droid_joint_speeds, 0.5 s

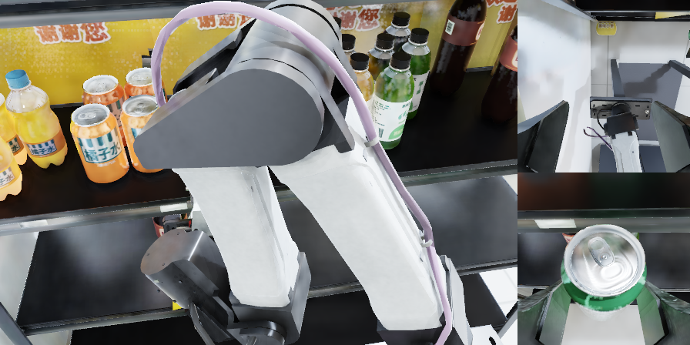R joints 66 123 18 71 61 33, 242 -24 -29, 96 2 -27, 1 -100 -5, 65. L joints 17 71 101 -93 7 14, 188 276 311, 46 1 -89, 2 -100 0, 87. Camera -164 -32 486, 72 -11 -69, -16 -99 0

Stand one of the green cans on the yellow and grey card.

[-0.05, 0.72, 0.45, -0.05, 0.15, 0.34, 0.73, 0.00, 0.00, 0.00, 0.00, 0.00, 0.00, 0.00]
